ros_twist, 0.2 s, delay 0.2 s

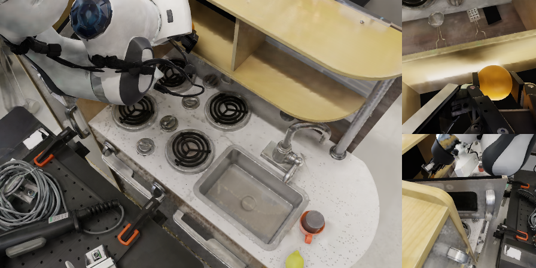R 670 83 296, 68 17 -71, -4 98 20, 40. Camera 239 -364 913, 37 34 -87, 68 -74 0

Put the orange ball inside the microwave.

twist: {linear: {x: 0.048, y: 0.008, z: -0.025}, angular: {x: 0.02, y: -0.04, z: -0.04}}
gripper: {position: 0.001}
